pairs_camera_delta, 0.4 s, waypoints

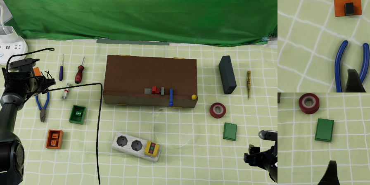R 355 163 860, 4 -18 98, 100 6 -3, 58. L -351 -12 1049, -9 9 99, 96 -27 11, 34. Camera 1027, 0 -42 -91

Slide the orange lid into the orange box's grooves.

R: position x=+0 y=+0 z=+0 rotation rx=+0.0 ry=+0.0 rz=+0.1 grip=+1 | L: position x=-33 y=-60 z=+32 rotation rx=-0.6 ry=-3.8 rz=-8.7 grip=+1
